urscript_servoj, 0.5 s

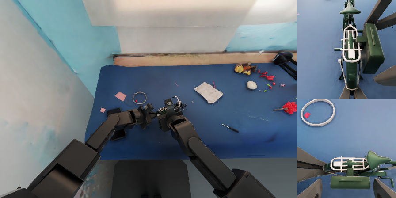R joints 6 14 37 -102 -8 -17 43, 447 -57 73, 66 27 -70, 37 -93 0, 60. L joints 7 -13 -30 74 1 -41 -6, 462 -16 30, 33 -83 -45, -93 -37 0, 4. Torso joints 12. Base. Camera 217 23 624, 50 0 -87, 0 -100 0
servoj([0.0984, 0.2382, 0.6476, -1.7780, -0.1333, -0.2892, 0.7566]) # right
rq_move(102) # right
servoj([0.1293, -0.2201, -0.5212, 1.2843, 0.0194, -0.7207, -0.1058]) # left
rq_move(246) # left
set_torso([0.012])
set_base([0.000, 0.000, 0.0000])

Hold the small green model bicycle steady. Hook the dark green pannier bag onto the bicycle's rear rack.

servoj([0.1108, 0.2403, 0.6476, -1.7943, -0.1345, -0.2892, 0.7730]) # right
servoj([0.1293, -0.2201, -0.5212, 1.2843, 0.0194, -0.7207, -0.1011]) # left
rq_move(153) # left
set_base([0.000, 0.000, -0.0002])
